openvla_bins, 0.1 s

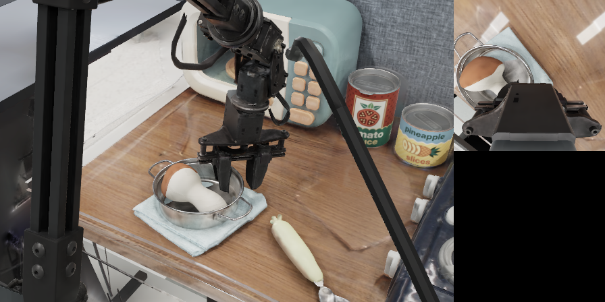R 12 29 657, -10 83 55, 95 -8 30, 25. Camera 444, 0 -81 -58

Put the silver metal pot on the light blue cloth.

128 118 121 126 127 128 255
